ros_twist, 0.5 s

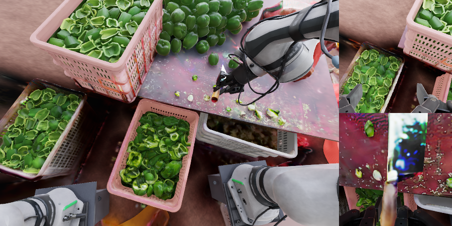R 397 -309 132, 0 41 -91, -42 -83 -37, 28. L 346 442 399, 48 1 -88, 1 -100 -1, 89. Camera 87 -8 702, 36 -10 -93, -12 -99 6

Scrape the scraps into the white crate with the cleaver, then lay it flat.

right_twist: {linear: {x: 0.055, y: 0.100, z: 0.004}, angular: {x: 0.10, y: -0.05, z: -0.06}}
right_gripper: {position: 0.000}
left_twist: {linear: {x: 0.000, y: 0.000, z: 0.000}, angular: {x: 0.00, y: 0.00, z: 0.00}}
left_gripper: {position: 0.089}
